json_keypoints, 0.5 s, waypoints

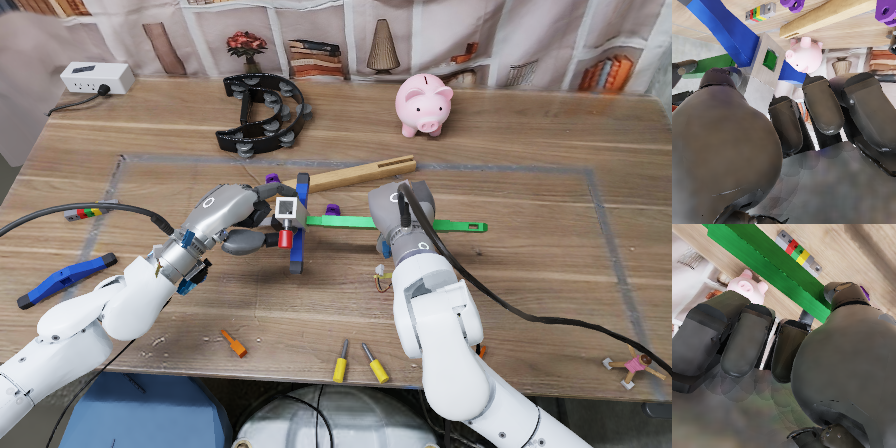R 516 -71 145, 34 -12 -93, -94 4 -34, 16, tips -34 -152 231, -34 -176 231, -9 -140 134, 11 -142 126, 27 -153 114. L 518 82 155, 21 -79 -58, 93 -1 36, 31, tips -40 149 227, -40 189 228, -13 148 138, 9 151 137, 24 157 119. Camera 111 -3 786, 53 2 -85, 3 -100 0
{"right": {"points": [475.7, -56.9, 256.7, 533.0, -71.6, 150.8, 499.6, -70.2, 138.5], "thumb": [-33.8, -152.2, 231.3], "index": [-34.1, -175.9, 231.4], "middle": [-8.6, -139.9, 134.0], "ring": [11.1, -142.1, 126.2], "little": [27.1, -152.7, 113.8]}, "left": {"points": [493.0, 176.4, 224.8, 541.8, 81.4, 164.5, 494.6, 82.1, 146.4], "thumb": [-40.0, 149.1, 227.5], "index": [-40.1, 188.7, 228.3], "middle": [-13.0, 148.4, 138.3], "ring": [9.0, 150.8, 137.3], "little": [24.0, 157.3, 119.4]}}

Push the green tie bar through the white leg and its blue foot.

{"right": {"points": [477.7, -41.0, 254.5, 527.2, -55.3, 145.6, 508.4, -54.5, 138.8]}, "left": {"points": [493.1, 176.3, 225.1, 527.6, 81.6, 159.1, 508.9, 81.9, 151.9], "thumb": [-40.0, 149.0, 227.5]}}
